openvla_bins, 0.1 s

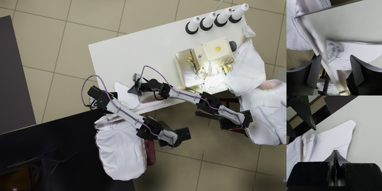R -89 -27 1046, -98 4 18, 5 -87 49, 0. L -170 54 1002, -15 19 97, -5 -98 18, 70. Camera 1072, 0 -5 -100

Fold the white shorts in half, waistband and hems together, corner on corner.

128 128 128 128 128 128 0 128 128 128 128 128 128 205
